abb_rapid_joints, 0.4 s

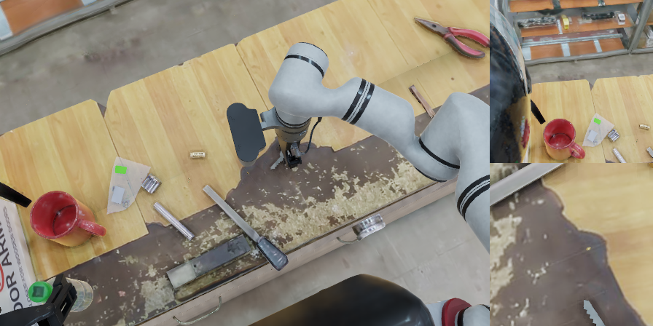R joints 59 103 -107 -63 -131 -98 140, 371 -157 11, -1 -1 -100, 99 -17 -1, 21. L joints -5 -11 21 119 48 98 -238, 239 233 413, 56 -8 -82, -13 -99 1, 63. Camera 135 44 911, 27 -13 -95, -43 -90 0
T_ROB_R: MoveAbsJ [58.9,103.0,-107.3,-63.4,-131.3,-97.8,139.6], vmax, fine, tool0;
T_ROB_R: g_MoveTo 20.7;
T_ROB_L: MoveAbsJ [-5.1,-11.2,21.3,118.6,47.8,98.4,-238.1], vmax, fine, tool0;
T_ROB_L: g_MoveTo 62.8;

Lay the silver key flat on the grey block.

T_ROB_R: MoveAbsJ [62.1,103.4,-104.9,-72.2,-129.8,-106.7,151.3], vmax, fine, tool0;
T_ROB_R: g_MoveTo 9.5;
